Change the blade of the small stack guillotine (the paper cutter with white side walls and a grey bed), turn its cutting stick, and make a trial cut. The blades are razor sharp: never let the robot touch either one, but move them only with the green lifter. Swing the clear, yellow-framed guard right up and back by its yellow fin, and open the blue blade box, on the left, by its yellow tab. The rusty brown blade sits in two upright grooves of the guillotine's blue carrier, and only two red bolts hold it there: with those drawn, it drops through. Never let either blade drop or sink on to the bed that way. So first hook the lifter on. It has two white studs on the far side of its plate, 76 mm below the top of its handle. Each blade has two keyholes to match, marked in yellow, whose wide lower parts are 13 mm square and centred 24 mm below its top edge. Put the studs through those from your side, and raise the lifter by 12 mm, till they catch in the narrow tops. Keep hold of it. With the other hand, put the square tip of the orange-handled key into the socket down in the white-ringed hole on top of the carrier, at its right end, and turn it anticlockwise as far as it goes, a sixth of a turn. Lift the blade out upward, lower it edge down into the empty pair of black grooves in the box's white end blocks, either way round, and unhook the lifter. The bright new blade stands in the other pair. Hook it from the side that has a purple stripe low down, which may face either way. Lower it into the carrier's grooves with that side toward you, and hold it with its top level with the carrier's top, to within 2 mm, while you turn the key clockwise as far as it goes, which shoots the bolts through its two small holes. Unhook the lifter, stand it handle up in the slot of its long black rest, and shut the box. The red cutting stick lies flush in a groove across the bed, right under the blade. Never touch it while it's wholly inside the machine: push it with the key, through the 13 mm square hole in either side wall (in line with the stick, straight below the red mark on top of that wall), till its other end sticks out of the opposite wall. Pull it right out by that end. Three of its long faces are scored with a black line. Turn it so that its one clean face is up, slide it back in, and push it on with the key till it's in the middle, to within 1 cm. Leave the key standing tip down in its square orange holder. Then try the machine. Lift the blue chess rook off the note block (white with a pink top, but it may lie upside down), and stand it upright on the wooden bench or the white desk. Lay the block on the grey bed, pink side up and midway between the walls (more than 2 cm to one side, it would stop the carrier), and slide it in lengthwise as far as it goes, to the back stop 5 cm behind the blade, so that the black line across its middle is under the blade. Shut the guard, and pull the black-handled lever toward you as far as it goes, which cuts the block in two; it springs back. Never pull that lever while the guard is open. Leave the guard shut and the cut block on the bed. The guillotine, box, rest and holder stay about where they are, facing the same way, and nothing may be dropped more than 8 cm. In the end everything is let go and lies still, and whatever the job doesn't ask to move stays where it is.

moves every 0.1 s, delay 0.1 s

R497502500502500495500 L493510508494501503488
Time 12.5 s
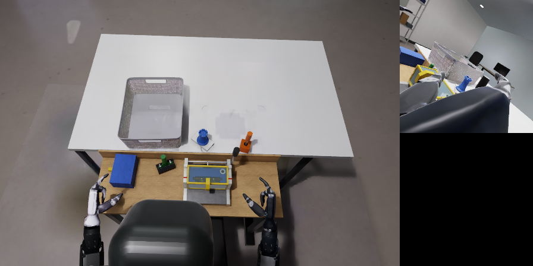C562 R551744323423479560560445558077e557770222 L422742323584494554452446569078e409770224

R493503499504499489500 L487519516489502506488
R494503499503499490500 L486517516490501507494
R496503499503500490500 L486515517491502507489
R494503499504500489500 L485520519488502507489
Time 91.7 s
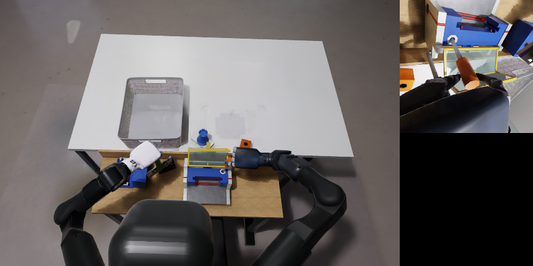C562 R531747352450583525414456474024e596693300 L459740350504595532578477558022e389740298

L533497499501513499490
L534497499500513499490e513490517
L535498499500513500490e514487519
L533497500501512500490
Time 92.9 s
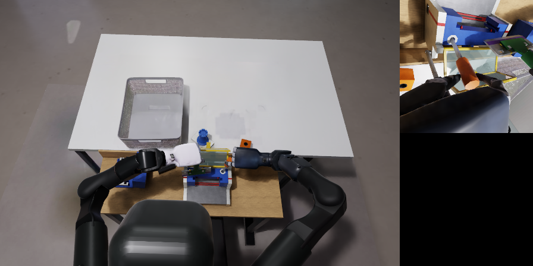C562 R531747352450583525414456474024e596693300 L499740346520595525597477509022e409729316

L525500501501509501490
L521499501501508500490
L513499500500504500490e507482508
L507504501e499483506
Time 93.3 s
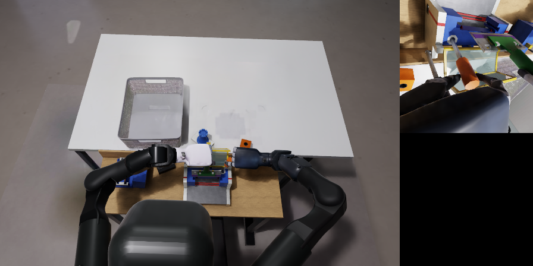C562 R531747352450583525414456474024e596693300 L508740345524595522597476497022e415723320

L501507503
L499509503501500501490
L500509502
L500507502e496486503
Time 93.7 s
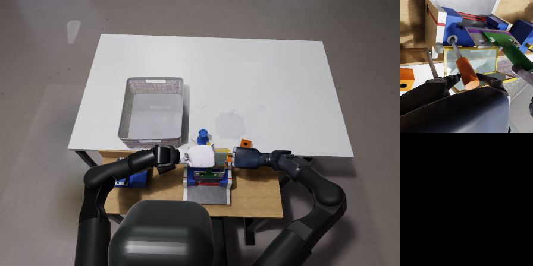C562 R531747352450583525414456474024e596693300 L510742345524595522597477496022e415719321

L500508501e495482504
L497508504
L498505504
L499503503
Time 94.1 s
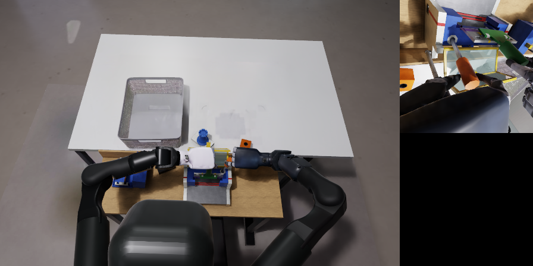C562 R531747352450583525414456474024e596693300 L510745344523595522597477495022e414716322

L499501502e498493502
L500500502e499493502
L499500503
L500498503
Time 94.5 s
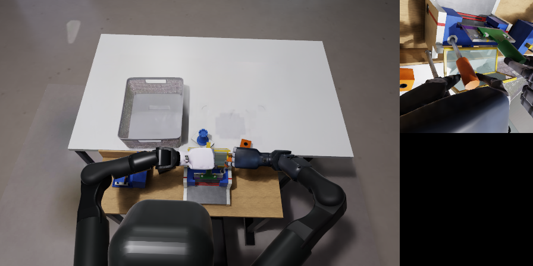C562 R531747352450583525414456474024e596693300 L510746345523595522597478495022e414715322

L499499503
L500499502
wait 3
L499501502
L499503502
L499505503500500501490
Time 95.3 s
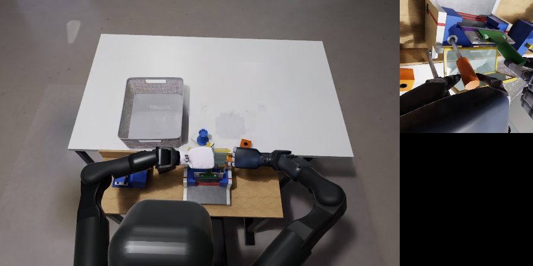C562 R531747352450583525414456474024e596693300 L510746345524595522597477496022e414714323

L499506502e500485504
L499505500e500485504
L497502501
hold
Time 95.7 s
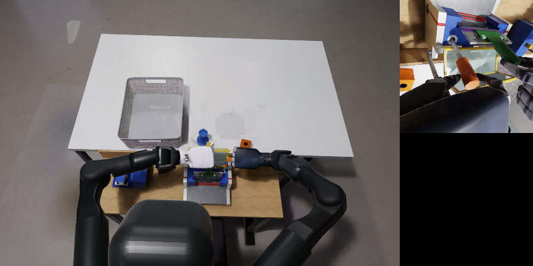C562 R531747352450583525414456474024e596693300 L510748347523595522597478496022e414711323

hold
hold
hold
hold
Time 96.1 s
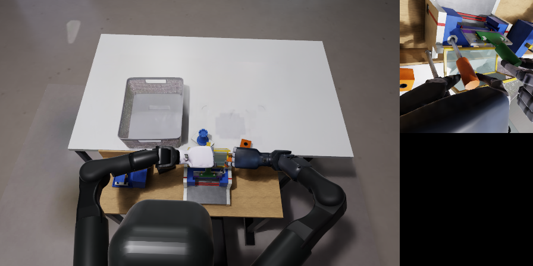C562 R531747352450583525414456474024e596693300 L510747347522595522597478496022e414711323

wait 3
L500500498
L501500496
L500500496
L500501498e500494501
Le501494501
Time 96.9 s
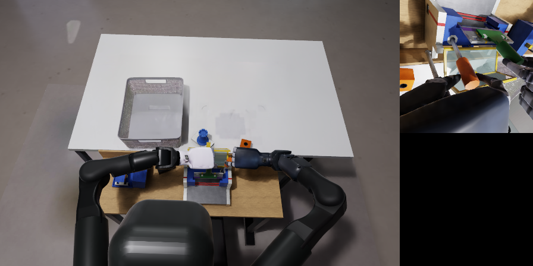C562 R531747352450583525414456474024e596693300 L510747345523595522597477496022e414710323

hold
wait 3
L499502501
L499504501
L500506500
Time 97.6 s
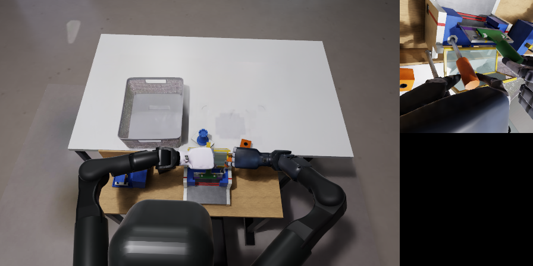C562 R531747352450583525414456474024e596693300 L510747345523595522597478496022e414709324

L500507500e502493502
L500507500e502491502
L499507501
L499503501
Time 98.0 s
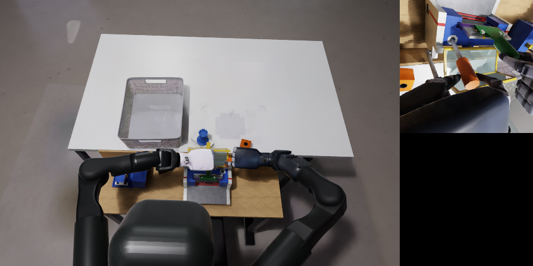C562 R531747352450583525414456474024e596693300 L510750345523595522597478495022e414708324

hold
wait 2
L500508501
L500515500501500501490
L500519500
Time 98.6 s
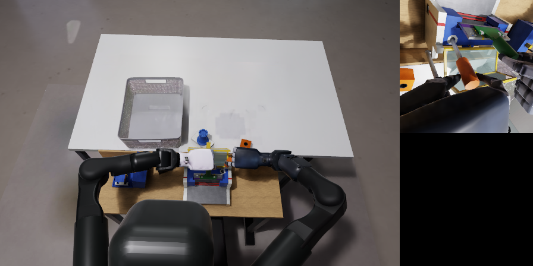C562 R531747352450583525414456474024e596693300 L509751346523595523597478496022e414709324

L501519498
L501515498
L500512499e503498501
L500511499e503496502
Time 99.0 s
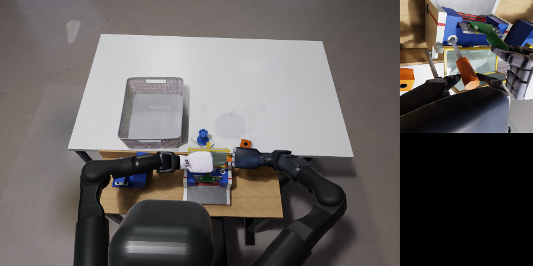C562 R531747352450583525414456474024e596693300 L510757345523595523597478496022e415711323

L500509500
L500508500
L500508500501500501490
L500509500
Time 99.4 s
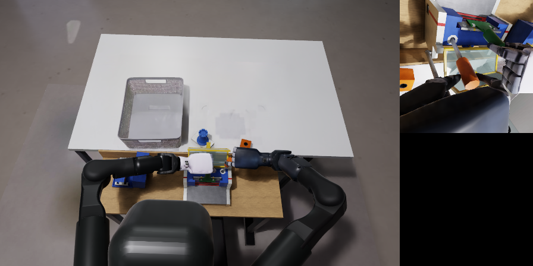C562 R531747352450583525414456474024e596693300 L510760345522595523597478495022e415711324

L500508500
L499506501
L500503501e501497501
Le501496501
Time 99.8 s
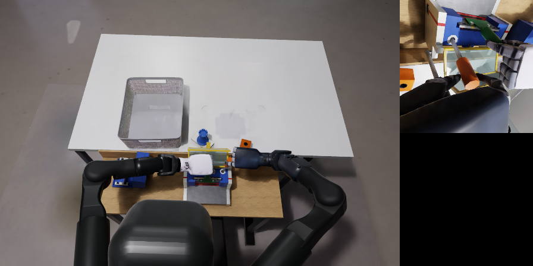C562 R531747352450583525414456474024e596693300 L510762345522595523598478496022e416712324

hold
hold
hold
R500501500500505500490 L500501501
R500501500499509500490
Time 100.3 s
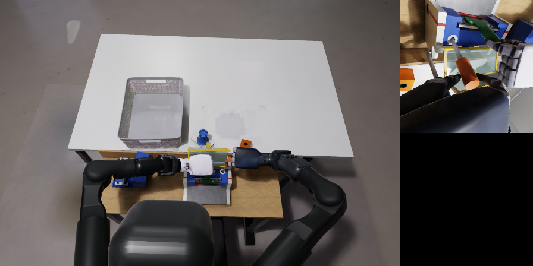C562 R531747352450583526414456475024e596693300 L510762345522595524598479495022e416711324

R500501499499512499490
R500501498499512499490
R500502497498513499490e506491493
R500502497498514500490e505491494
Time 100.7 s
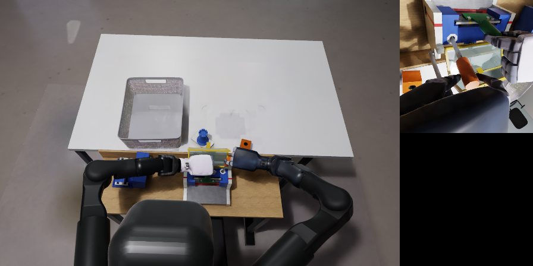C562 R531747352455583532411456490024e599692296 L510763345521595524598479495022e416711324

R498500497499513499490 Le502493502
R498501497498513499490 Le502493502
R499501497498513500490
R499502496498513500490
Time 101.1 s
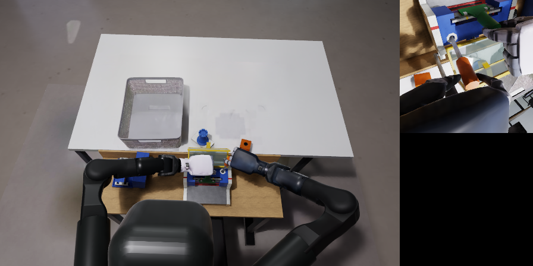C562 R531747352463584539410456509024e601689294 L510763345521595524598479495022e417710324

R499503496498513500490
R499503496498512500490
R499503497498511500490e505513493
R498503497497511500490e505516493
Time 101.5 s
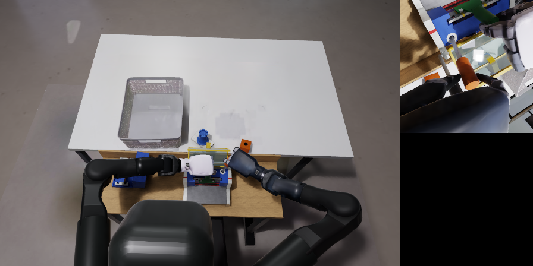C562 R531747352471585544414457526024e603690292 L510763345521595524598479495022e417710324

R499504496497511501490
R499504495498510501490
R498503496498507500490 Le502494502
R497503497498504500490e503518494 Le502494502
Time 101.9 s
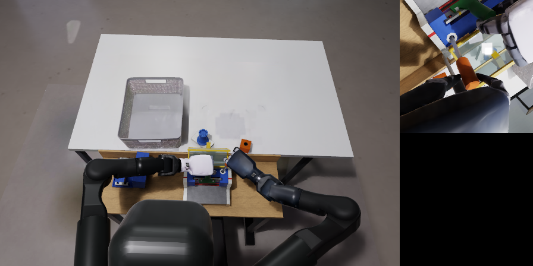C562 R532747352478586546419457541024e604696290 L510763345522595523598479495022e417709324

R498503497499504500490e504523491
R499506496499504501490
R499507496498504501490
R498506496498504500490
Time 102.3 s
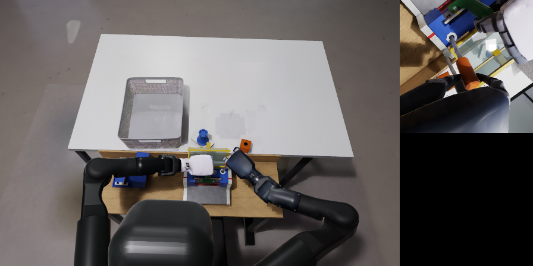C562 R532747352480586547421457545024e605702287 L510763345522595524598479495022e417708325

R498506496498505500490
R498506496498505501490
R498508496497506501490
R498508496497506501490e495535491
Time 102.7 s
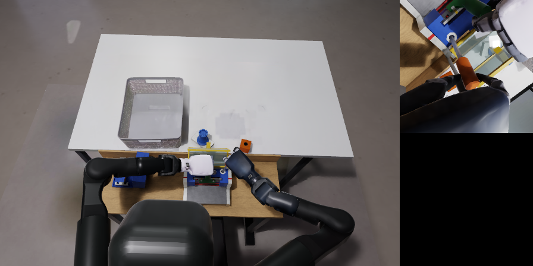C562 R532747351484586548425458550024e605711284 L510763345522595524598479495022e417708325

R497508496497506501490
R497509496497507501490
R497507496498507501490e488535494
R496507496498507501490
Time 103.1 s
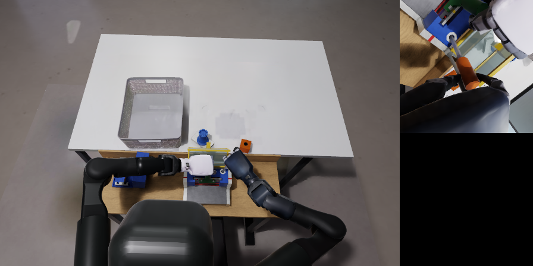C562 R532747351488587548429459557024e603721282 L510763345522595524598479495022e417708325

R496507497497507501490 Le502495501
R496507497497507501490 Le502495501
R495506497497508501490e480534497
R495507497497508502490e478534497
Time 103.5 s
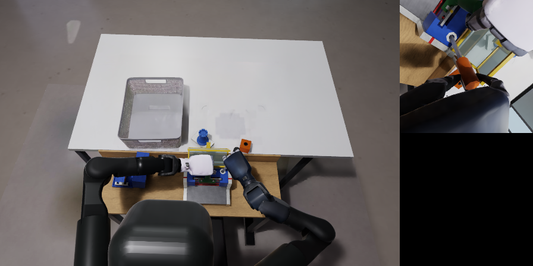C562 R532747351494587549436459565024e598731281 L510763345522595524598479495022e418707325

R494506497498508502490
R494506497498508502490
R493503498498505501490e478523502
R492503498497503500490
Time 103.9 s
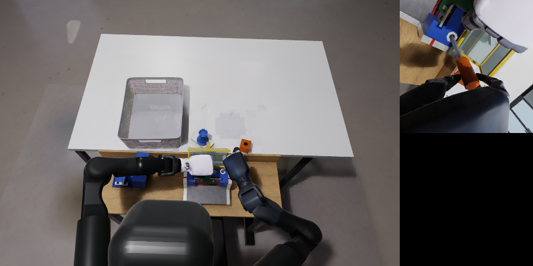C562 R532747350499587549443460572024e592740282 L510763345522595524598479495022e418707325

R492503498
R494502499e492507501
R496502499e495506499
R497503499
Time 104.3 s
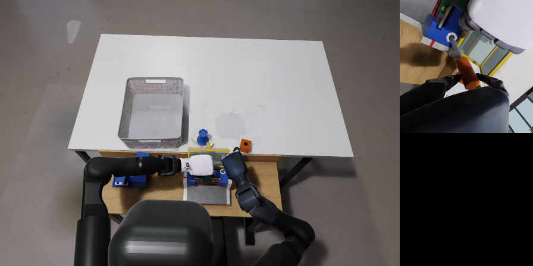C562 R531747351501588547445461574024e588744282 L510763345522595524598479495022e418707325

R497503499
R497503499
R498502499
R498502499
R498503499
R498503499
R498502499
R498502499
R498502499
R498502499
R498498499 L501501498501500501490
R498493499500499501490 L501502497
R498489499e491507502 L501503498
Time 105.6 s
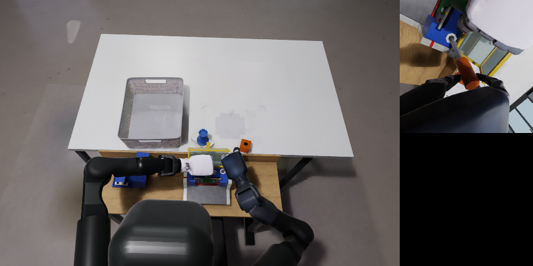C562 R531746350501588547445461574024e587745282 L510763345522595524598479495022e418707325

R499487500e488510502 L500504499
R499486501 L500505499
R499484502 L499505498
R500481503503500500490e489506504 L499504498
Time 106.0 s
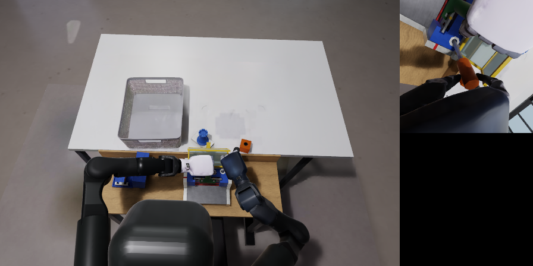C562 R530746349500590543444464575024e584747283 L510763345521595524598479496022e418707325

R501480504504500500490e487507504 L499503499
R498489501 L499503499
R499494500 L499503499
R502495501 L500502499
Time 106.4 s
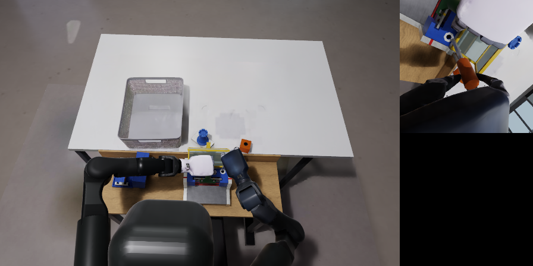C562 R530740350499589546444461573024e581748284 L510763345521595525598479495022e418707325

R502496501e497502501 L500502499
R503498501
R502499501
R502499501
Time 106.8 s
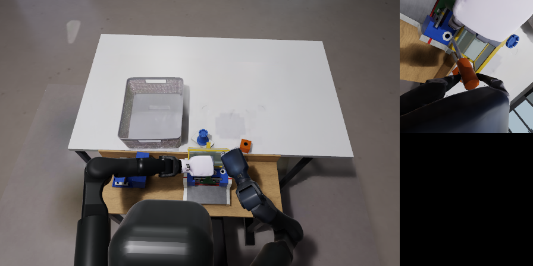C562 R529739350499588547444461573024e580748285 L510763344521595525598479495022e418707325

R503499501
R503499501
R502500501
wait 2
R515498499496503506490 L499502499
R530496498492506512490 L499504499500500501490
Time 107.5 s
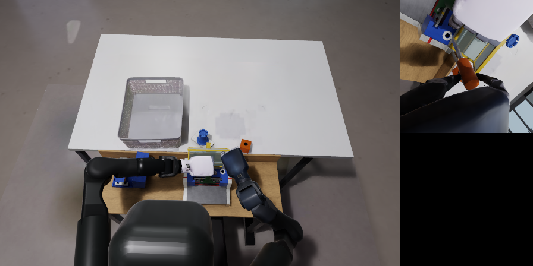C562 R530739350498589546445460573024e581748285 L510763344521595525598479495022e418707325

R528497499494506508490 L499504499
R529502500494507507490e510501487 L500503499
R530505500492508512490e509504484 L500504499
R532512500490509514490 L500505498
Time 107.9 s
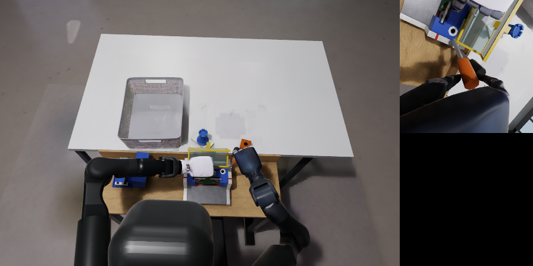C562 R540737349487591539457459581024e585747280 L510764344521595525598480495022e418708325

R531517499489509514490 L500505498
R533516501489510514490 L500503497
R532517501489510514490 L500500496
R531517501489510514490 L500500495
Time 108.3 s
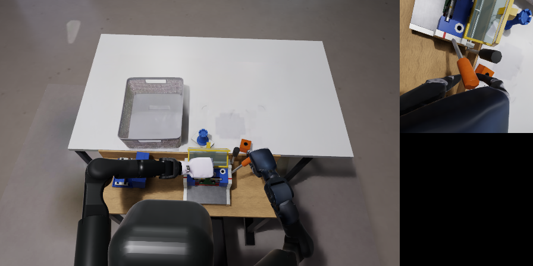C562 R551741349472591529474464590024e588749274 L510766344521595525598480496022e418709325

R530517501489509514490 L500499495
R528520500490509515490 L499499497
R526522499490510515490
R522527497489510515490
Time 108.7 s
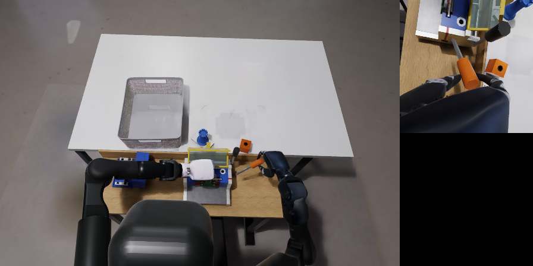C562 R562747349456587521492473596024e589750269 L511766342521595525598480495022e418709325

R518530496489509515490
R516532495489509515490
R514533495489509516490
R514533495489509516490
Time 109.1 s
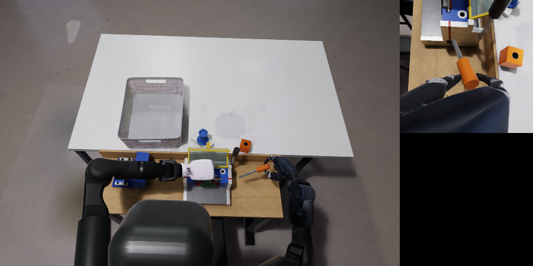C562 R569757348441579516507486599024e588753264 L511766342521595525598480495022e418709325

R514533495489509516490
R513533494489509516490
R513533494489510516490
R510534493489510515490
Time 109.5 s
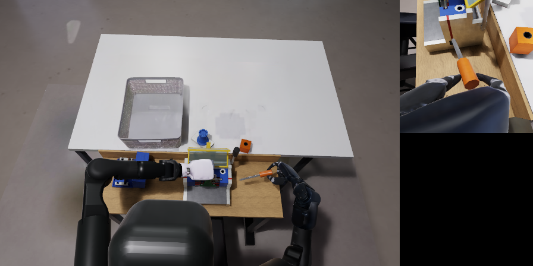C562 R575768346427567513520503598024e586756261 L510766342521595525598480495022e418709325

R507535492489509515490e496505492
R502534491490508515490e496505492
R503531490490508513490
R501524492493506510490
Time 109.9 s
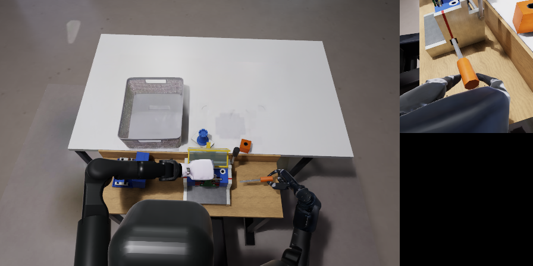C562 R577780343416552515529520594024e584758259 L510766342521595525598480495022e418709325

R498520494495504507490
R495516495496503505490
R494513496498503504490
R495511497498502504490
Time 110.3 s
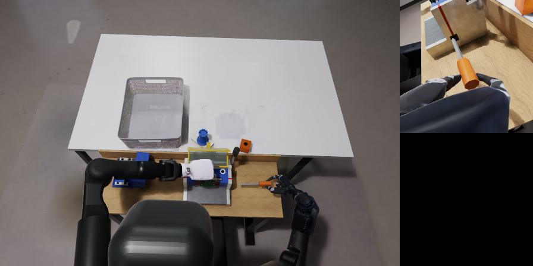C562 R577787340412546516531529591024e582760258 L510766342521595525598480495022e418709325

R496510497498502503490
R497507498499502502490
R495505499
R494505500e500501497
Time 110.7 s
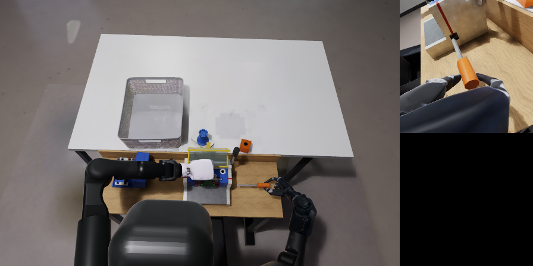C562 R576790339411543517532531589024e581761257 L510766342521595525598480495022e418709325

R493505500e500501497
R496505499
R499502499
hold
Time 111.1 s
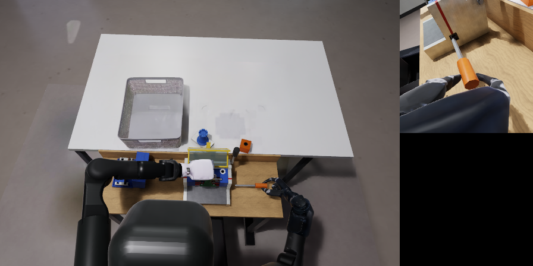C562 R574791339411543517532531589024e580761256 L510766342521595525598480495022e418709325

hold
hold
hold
R498504502
R496507503
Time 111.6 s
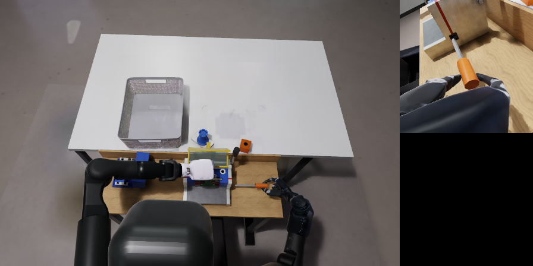C562 R574791339411543518533531589024e580761256 L510766342521595525598480495022e418709325

R495508504500499499490
R494508505
R496504504
R497501503
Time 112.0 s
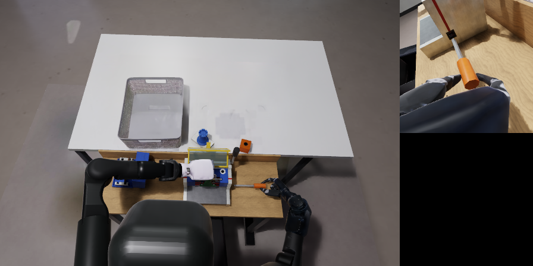C562 R572794340412543517533531589024e579762256 L510766342521595525598480495022e418709325

R494500501
R491500501
R487501501
R487501501
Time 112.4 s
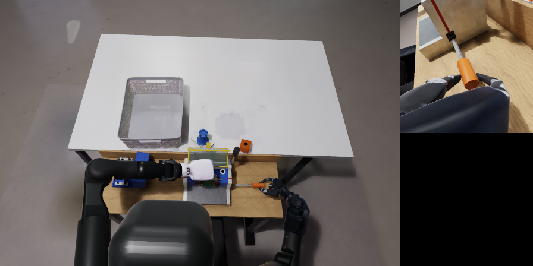C562 R570794341412543517533531589024e578763257 L510766342521595525598480495022e418709325

R487501500
R489501500
R491501500e489506502
R492501500e488506502
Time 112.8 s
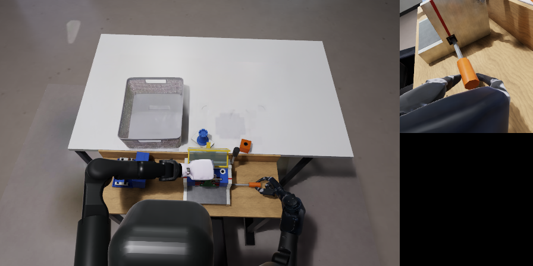C562 R567795341412544517533531589024e576764257 L510766342521595525598480495022e418709325

R488500500
R487501500
R489501500
R490502500
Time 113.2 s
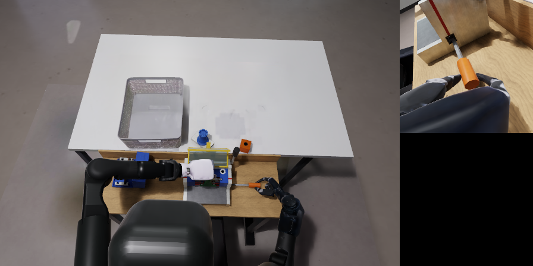C562 R567795341413545519535530589024e573765257 L510766342521595525598480495022e418709325

R491502500
R491502500
R490502500
R491501500
R491501500
R491502500
R491502500
R491502500
R491501500
R491501500
R491501500
R494501501499497502490
R497501501499496503490
R500500502500497503490
